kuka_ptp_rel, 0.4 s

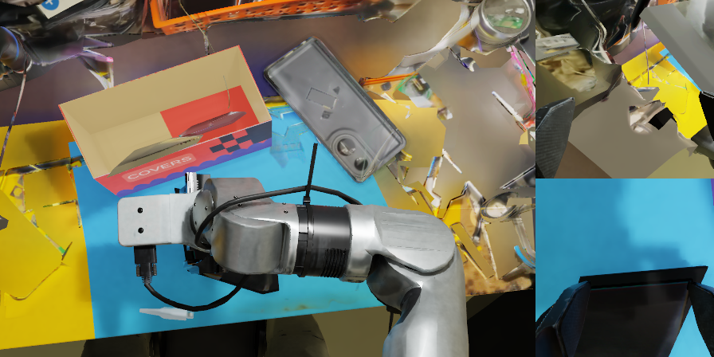R joints -66 -21 70 -10 30 76 32, 219 15 16, -1 23 -97, 100 5 0, 68. L joints 57 70 89 -3 -47 42 -82, 160 354 254, 70 -40 -59, -47 -88 4, 82. Camera 134 6 846, 17 -9 -98, 0 -100 9

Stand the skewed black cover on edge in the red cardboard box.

R: PTP_REL {A1 0.36, A2 -4.15, A3 -0.63, A4 -1.69, A5 6.73, A6 -0.77, A7 -5.39}
R: GRIP(69.0)
